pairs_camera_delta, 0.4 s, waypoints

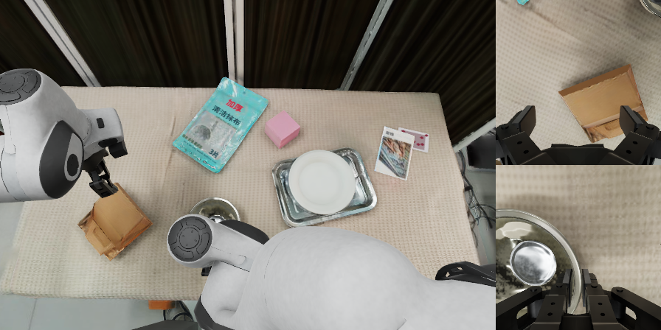R -89 205 823, 0 29 96, -1 96 -29, 10. L -312 16 747, -1 37 93, 37 86 -34, 85. Camera 892, 1 -37 -93

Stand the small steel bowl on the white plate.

R: position x=+3 y=-8 z=-19 grip=-10 | L: position x=+0 y=+0 z=+0 grip=-1
